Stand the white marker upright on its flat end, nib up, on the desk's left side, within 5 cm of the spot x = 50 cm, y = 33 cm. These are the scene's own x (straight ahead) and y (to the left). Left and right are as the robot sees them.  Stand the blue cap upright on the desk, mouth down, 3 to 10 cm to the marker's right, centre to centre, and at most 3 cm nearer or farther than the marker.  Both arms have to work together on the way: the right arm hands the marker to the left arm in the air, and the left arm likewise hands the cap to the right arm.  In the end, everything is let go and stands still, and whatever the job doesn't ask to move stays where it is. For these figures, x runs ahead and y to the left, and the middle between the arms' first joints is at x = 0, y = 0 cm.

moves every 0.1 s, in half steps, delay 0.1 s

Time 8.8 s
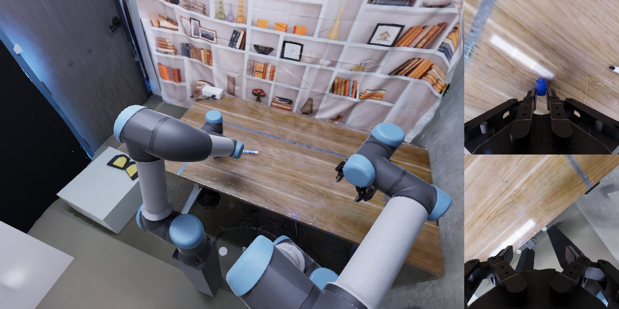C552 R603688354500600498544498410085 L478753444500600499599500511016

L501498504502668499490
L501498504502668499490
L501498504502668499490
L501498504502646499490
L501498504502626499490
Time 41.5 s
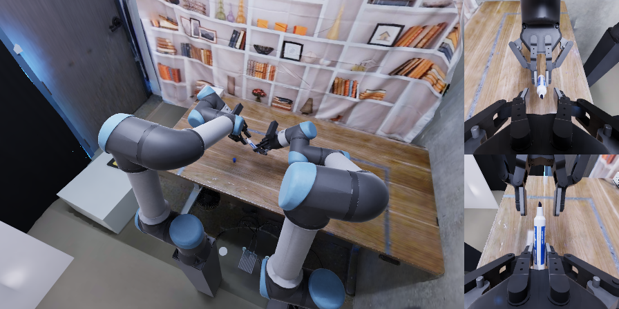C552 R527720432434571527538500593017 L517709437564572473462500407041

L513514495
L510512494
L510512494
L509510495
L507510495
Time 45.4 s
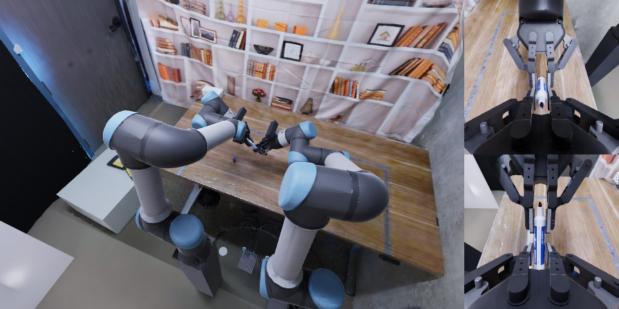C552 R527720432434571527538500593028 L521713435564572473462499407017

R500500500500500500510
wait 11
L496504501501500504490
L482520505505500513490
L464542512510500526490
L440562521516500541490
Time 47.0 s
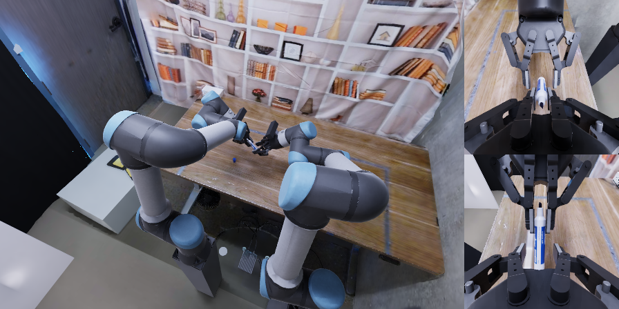C552 R527720432434571527538500593045 L520714435563573474462499407017

L415578531522500556490
L391586540526500567490
L372584547529500575490
L361572552532500578490
L358558555532500578490
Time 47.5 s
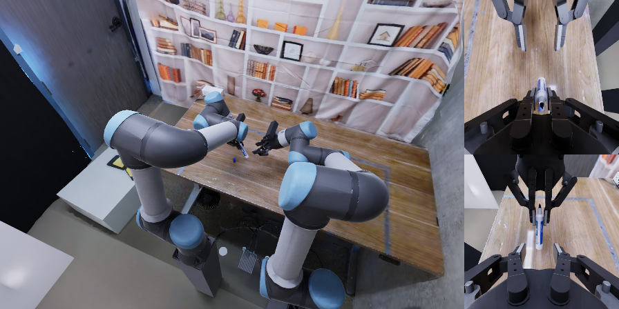C552 R527720432434571527538500593045 L507726440539590483462499407017

L366540554532500571490
L383524547528500560490
L411512537522500545490
L440504523513500529490
L466500513509500518490
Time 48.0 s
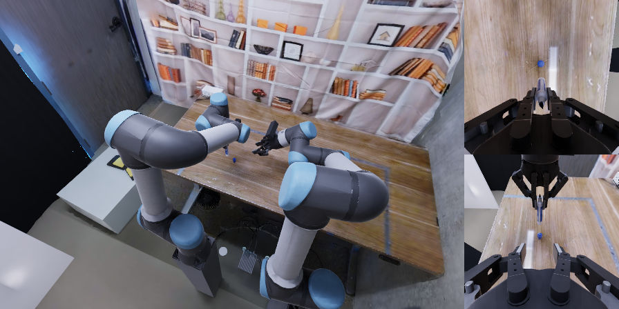C552 R527720432434571527538500593045 L489733448506600497462500407017

L482498505504500509490
L492498501
L496498500
hold
hold
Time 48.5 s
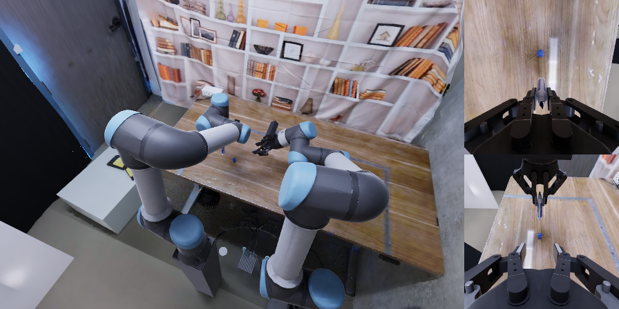C552 R527720432434571527538500593045 L485733449500600500462500407017

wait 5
L500508500
L500514500
L500520500
L500526500
L500528500
L500528500
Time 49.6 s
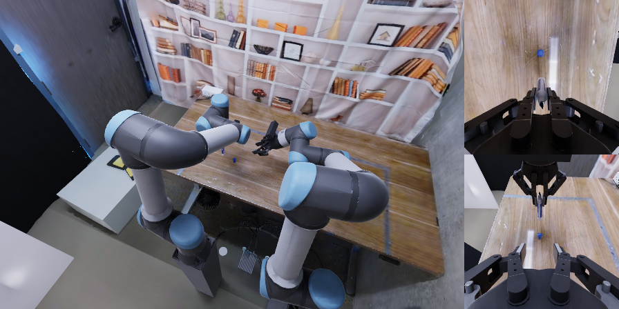C552 R527720432434571527538500593045 L485734449500600500462500407017

L500526500
L500524500
L500524500
L500522500
L499520498
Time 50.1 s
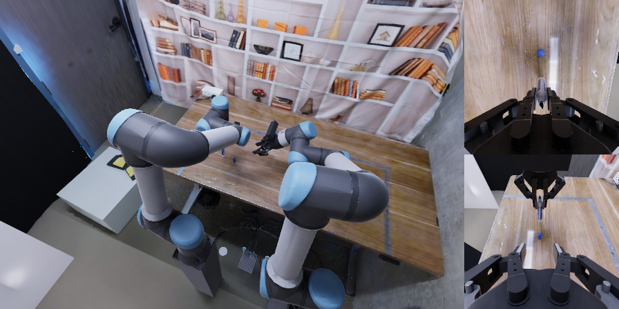C552 R527720432434571527538500593045 L485737449500600500462500407017

L499518498
L499518498
L499516498
L500516500
L500516500
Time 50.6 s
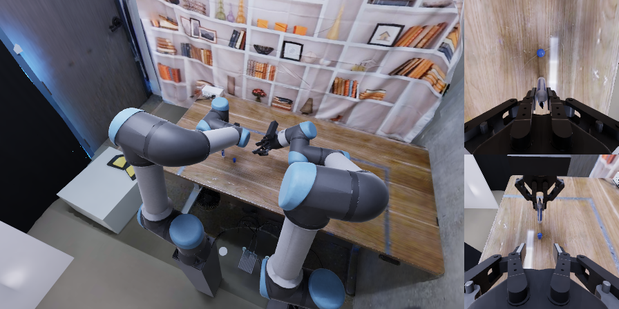C552 R527720432434571527538500593045 L485739449500600500462500407017

L500516500
L499516498
L499516498
L499516498
L499516498
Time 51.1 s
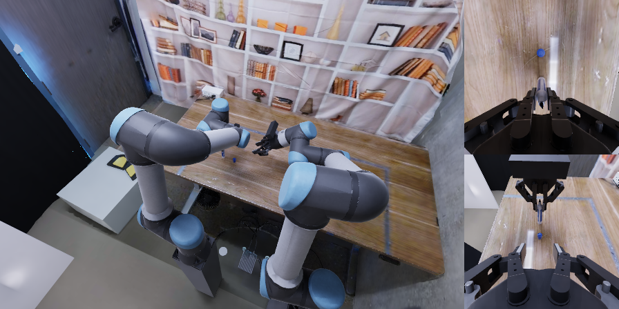C552 R527720432434571527538500593045 L485740449500600500462500407017

L499516498
L500514500
L500512500
L500510500
L499508498
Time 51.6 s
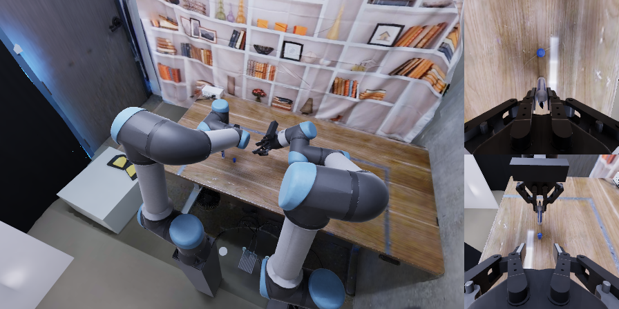C552 R527720432434571527538500593045 L485741449500600500462500407017

L499508498
L499506498
L500506500
hold
hold
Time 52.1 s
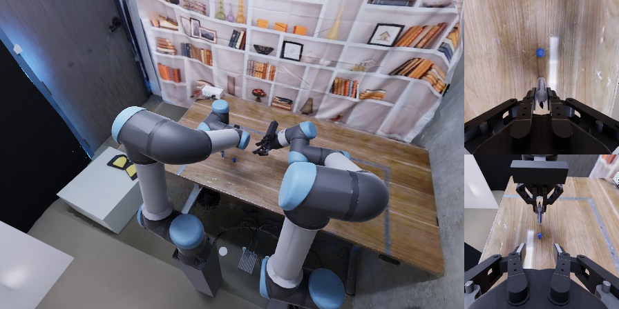C552 R527720432434571527538500593045 L485742449500600500462500407017

hold
hold
L500498500501500502528
L500498500501500502528
L500498500501500502528
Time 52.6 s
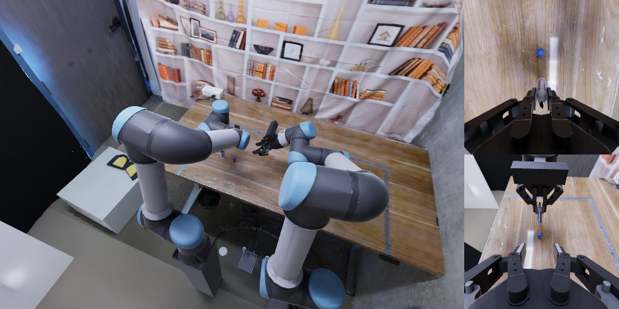C552 R527720432434571527538500593045 L485742449500600500462500407017

L500498500501500502528
L499498498501500502525
L499498498500500500511
hold
hold
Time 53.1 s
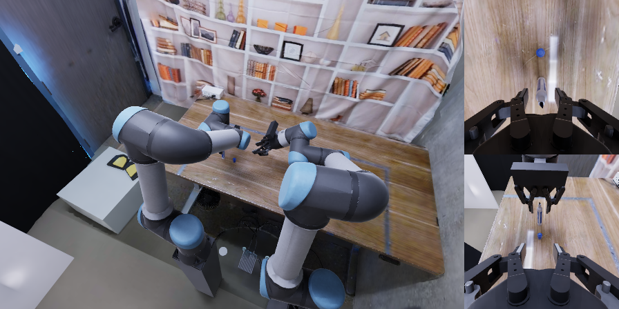C552 R527720432434571527538500593045 L485742449500600500462500407045

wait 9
L496484506
L485442517
L469386525
L451334530
L441308525
L444326517
L459372510
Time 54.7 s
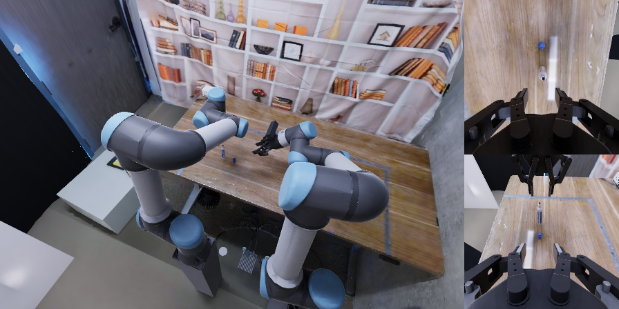C552 R527720432434571527538500593045 L480725452500600500462500407045

L474418504
L488454502
L494476502
L499488503
L501492502
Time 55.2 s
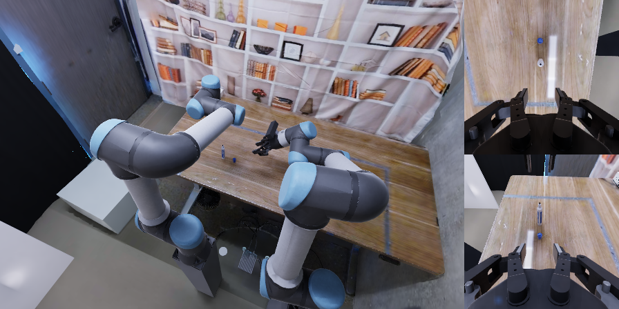C552 R527720432434571527538500593045 L476713453500600500462500407045

L501496502
hold
hold
hold
hold
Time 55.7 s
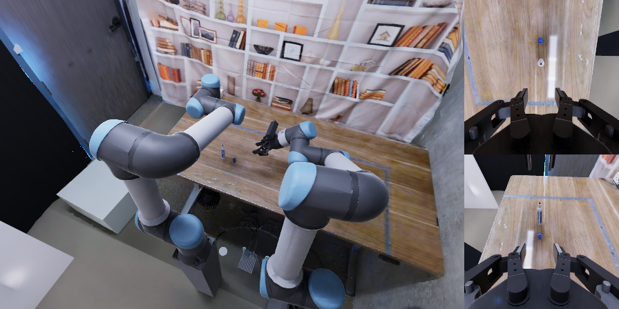C552 R527720432434571527538500593045 L476712453500600500462500407045

hold
hold
hold
hold
hold
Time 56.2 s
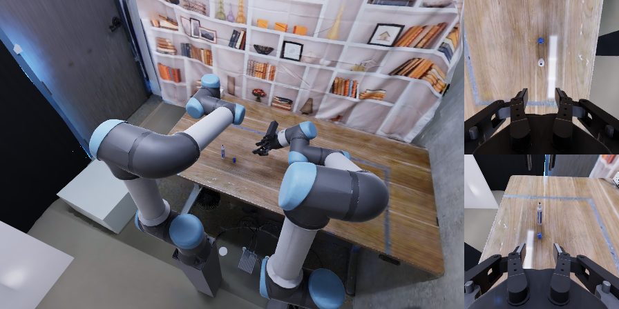C552 R527720432434571527538500593045 L476712453500600500462500407045

hold
hold
hold
hold
hold
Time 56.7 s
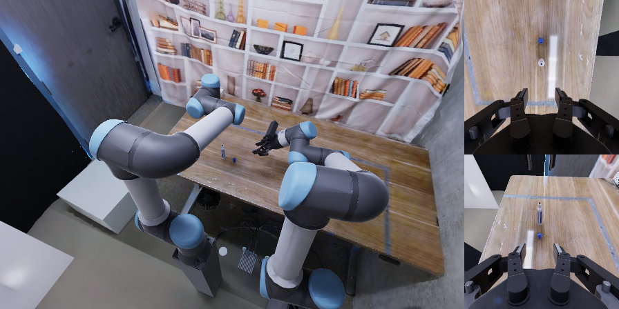C552 R527720432434571527538500593045 L476712453500600500462500407045

done
